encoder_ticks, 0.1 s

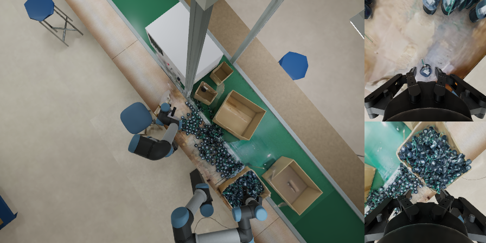R joints -205 -118 117 -89 -91 17, 321 -312 320, 0 -2 -100, -67 -74 1, 85. L joints -146 -85 143 -148 -90 89, 213 614 26, 0 0 -100, -82 -57 0, 54. Camera 222 382 1510, 3 4 -100, 82 -57 0
-281,709,3376,1034,1015,2245,85,389,1082,3672,366,1022,3061,54

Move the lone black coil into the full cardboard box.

-281,709,3376,1034,1015,2245,85,388,1081,3672,368,1022,3060,50
